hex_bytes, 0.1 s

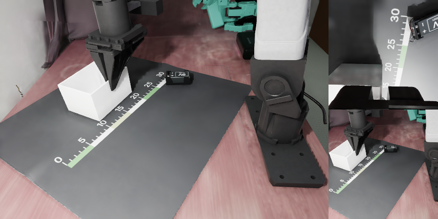R -119 238 384, 1 100 -1, 87 -1 -49, 2. Camera 294, -4 62 78, 100 7 0

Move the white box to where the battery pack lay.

80581B7B68067FC662FFF
